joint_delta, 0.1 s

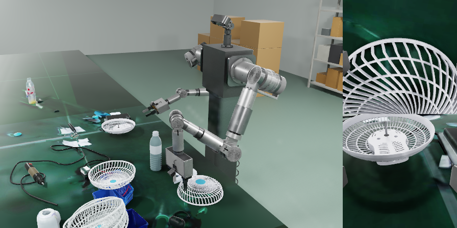R joints 61 -74 -77 -119 27 25 -7, 373 -419 116, 93 0 -37, -1 -100 -1, 80. L joints -114 -83 102 -102 -15 126 -30, 458 459 85, -5 -2 -100, 23 -97 1, 80. Camera 934 1681 901, -32 -88 -34, -94 34 0

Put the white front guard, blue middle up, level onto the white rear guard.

L498499496514502494493500
